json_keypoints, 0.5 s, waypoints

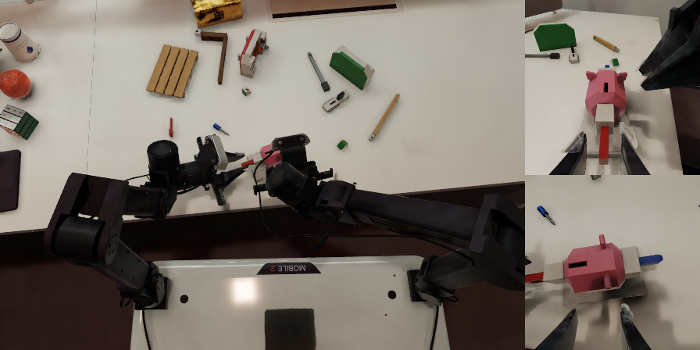R 257 2 91, 65 22 -73, 21 -97 -10, 33. L 280 100 75, 31 -92 -25, -95 -32 2, 29. Camera -36 55 902, 33 0 -95, -3 -100 -1
{"right": {"points": [179.5, -23.9, 178.4, 251.8, 27.7, 93.5, 262.8, -23.5, 88.1]}, "left": {"points": [243.8, 209.8, 105.1, 257.1, 91.7, 75.5, 303.7, 107.5, 74.4]}}

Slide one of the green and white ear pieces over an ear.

{"right": {"points": [289.1, -64.7, 242.3, 335.9, -40.1, 131.5, 320.3, -89.4, 126.1]}, "left": {"points": [243.7, 209.8, 105.0, 256.4, 91.4, 75.4, 304.2, 107.6, 74.3]}}
